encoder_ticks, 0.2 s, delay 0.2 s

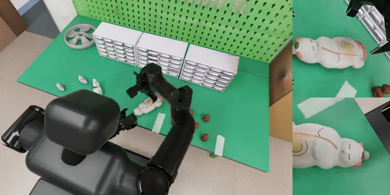R joints 103 -171 -77 -60 6 -9 80, 485 -22 99, -8 -15 -99, 46 87 -17, 107. L joints 4 27 -51 -134 20 67 45, 341 31 78, 80 -12 -59, -44 -79 -43, 87. Camera -16 -218 1040, 46 20 -87, 39 -92 0
3224,101,1168,1364,2120,1947,2955,107,2094,2351,1472,527,2279,2808,2556,87

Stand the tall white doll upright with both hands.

3283,56,1196,1484,2150,1886,2894,107,2025,2316,1461,672,2262,2732,2509,86
